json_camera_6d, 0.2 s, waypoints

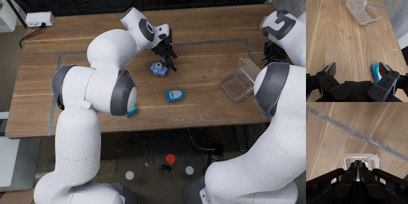R 506 -182 1064, -15 34 93, 49 84 -23, 1. L 107 -185 1133, 65 51 56, -4 76 -65, 85. Camera 1085, -2 -40 -91
{"right": {"position": [0.506, -0.182, 1.064], "rotation": [0.860, -0.421, 0.290, 0.489, 0.841, -0.230], "gripper": 0.001}, "left": {"position": [0.107, -0.185, 1.133], "rotation": [0.761, -0.398, -0.513, -0.038, 0.762, -0.647], "gripper": 0.085}}

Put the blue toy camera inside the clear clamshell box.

{"right": {"position": [0.506, -0.182, 1.064], "rotation": [0.860, -0.421, 0.290, 0.489, 0.841, -0.230], "gripper": 0.000}, "left": {"position": [0.067, -0.199, 1.150], "rotation": [0.822, -0.172, -0.542, -0.185, 0.821, -0.541], "gripper": 0.085}}
